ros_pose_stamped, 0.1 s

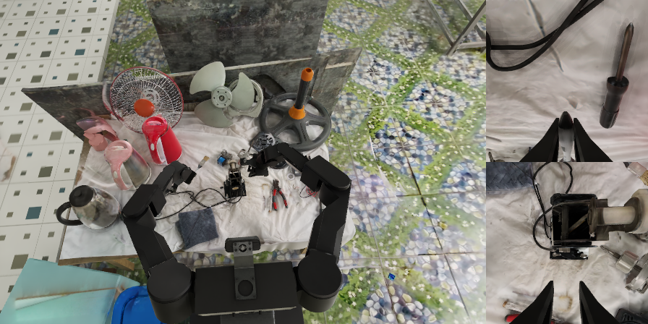R 518 -53 179, -1 51 -86, 100 8 3, 24. L 578 246 49, 21 -15 -97, 62 79 1, 13. Camera -92 1 1385, 49 -2 -87, -6 -100 -1
right_pose: {position: {x: 0.5183, y: -0.0532, z: 0.1793}, orientation: {x: -0.651, y: -0.711, z: -0.192, w: 0.185}}
right_gripper: {position: 0.0238}
left_pose: {position: {x: 0.5775, y: 0.2457, z: 0.0487}, orientation: {x: 0.326, y: 0.937, z: -0.036, w: 0.123}}
left_gripper: {position: 0.0133}

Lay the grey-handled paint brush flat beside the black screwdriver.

right_pose: {position: {x: 0.5176, y: -0.0347, z: 0.1651}, orientation: {x: -0.656, y: -0.707, z: -0.181, w: 0.191}}
right_gripper: {position: 0.0234}
left_pose: {position: {x: 0.5663, y: 0.2516, z: 0.0163}, orientation: {x: 0.318, y: 0.942, z: -0.037, w: 0.105}}
left_gripper: {position: 0.0000}
